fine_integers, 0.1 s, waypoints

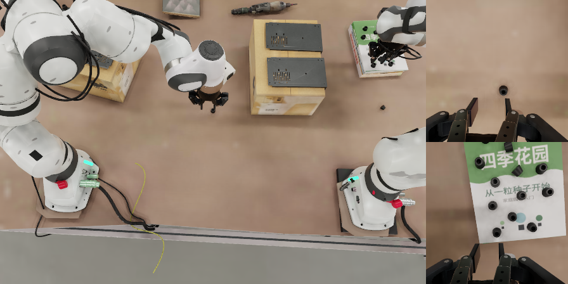R 460 -569 111, -3 1 -100, 1 -100 -1, 32. L 259 56 57, -2 2 -100, 1 -100 -2, 44. Camera -278 22 1205, 33 1 -94, 5 -100 1
46016,-56883,11119,-31304,-137,401,3192,25866,5625,5682,-31226,-165,319,4380

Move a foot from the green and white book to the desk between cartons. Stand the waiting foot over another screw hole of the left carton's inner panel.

47228,-57947,9410,-31426,-288,64,3269,26468,4031,4216,-31478,-350,23,4346
